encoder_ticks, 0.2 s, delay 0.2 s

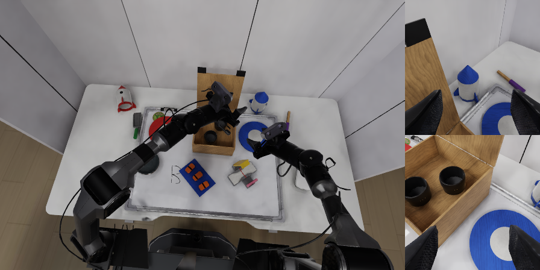R joints 2 89 -52 67 32 -91, 388 -197 165, 60 51 -62, 65 -76 0, 64. L joints -37 119 -103 -45 13 47, 469 -108 247, 62 -69 -37, -74 -67 1, 63. Camera 63 -20 876, 40 2 -92, 9 -100 1
2072,3055,1460,2806,2415,1014,64,1624,3404,881,1541,2196,2578,63

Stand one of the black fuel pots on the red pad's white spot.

2072,3055,1460,2806,2415,1014,63,1661,3502,730,1829,2535,2367,63
